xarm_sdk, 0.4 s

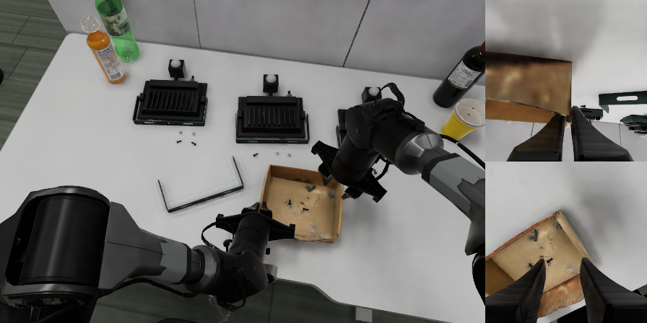R 300 -161 100, -1 -1 -100, -56 -83 2, 35. L 240 -20 50, 73 -4 -68, -2 100 -8, 6. Camera 13 -28 705, 45 9 -89, 19 -98 0
right.set_servo_cartesian([299.8, -161.4, 99.9, 179.0, 0.0, -34.0])
right.set_gripper_position(302)
left.set_servo_cartesian([240.5, -19.7, 50.3, -173.1, 46.7, -174.1])
left.set_gripper_position(53)

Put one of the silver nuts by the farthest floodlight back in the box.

right.set_servo_cartesian([259.6, -107.6, 47.8, 179.9, -0.3, -19.8])
right.set_gripper_position(305)
left.set_servo_cartesian([240.5, -19.7, 50.3, -173.2, 46.8, -174.1])
left.set_gripper_position(28)
